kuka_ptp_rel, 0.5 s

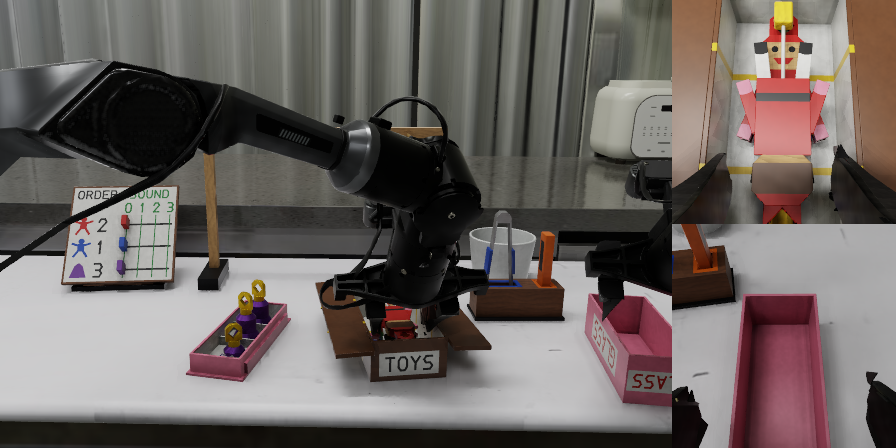R joints -17 85 -28 -37 -16 30, 342 -363 97, 76 -8 -64, -10 -100 0, 87. L joints -59 141 -116 37 61 -85, 369 -111 48, 57 10 -82, 17 -99 -1, 51. Camera -271 -71 323, 97 5 -25, 5 -100 0

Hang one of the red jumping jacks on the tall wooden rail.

R: GRIP(87.8)
L: PTP_REL {A1 -0.01, A2 -0.08, A3 -0.02, A4 -0.03, A5 0.02, A6 -0.02}
L: GRIP(50.9)
